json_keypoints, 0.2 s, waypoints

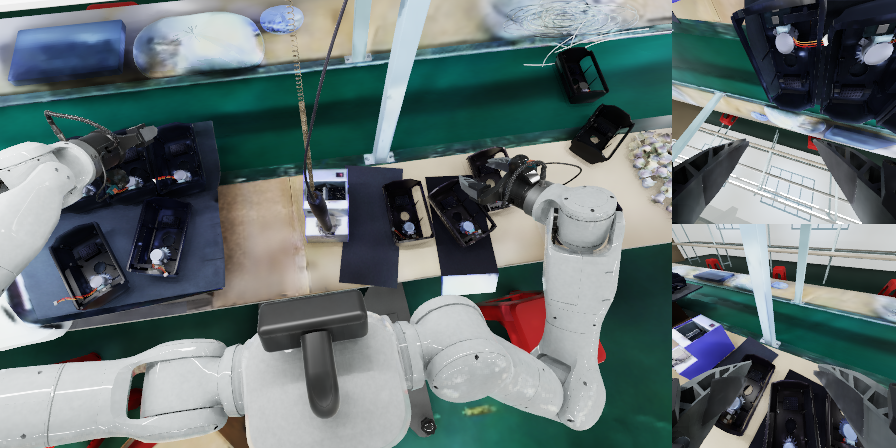R 355 -406 261, 75 32 -58, 39 -92 -1, 79. L 530 357 324, 74 -21 -64, 3 96 -27, 79. Camera 36 -24 965, 32 -5 -95, -14 -99 0
{"right": {"points": [265.5, -444.7, 330.3, 336.3, -360.4, 261.6, 374.5, -451.5, 260.3]}, "left": {"points": [440.6, 382.3, 399.8, 531.4, 404.9, 309.9, 528.2, 309.9, 337.1]}}

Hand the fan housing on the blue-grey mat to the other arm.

{"left": {"points": [404.6, 386.9, 378.1, 478.3, 412.5, 274.4, 463.2, 315.7, 286.8]}}
